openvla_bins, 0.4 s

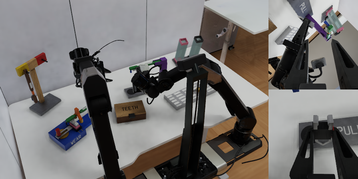R 24 -34 1319, -30 -23 93, 95 -15 27, 27. L -112 -60 1211, 52 5 85, -16 -98 15, 35. Camera 922, -1 -76 -65

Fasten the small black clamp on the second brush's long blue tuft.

111 121 132 156 120 123 40 128 128 128 128 128 128 96
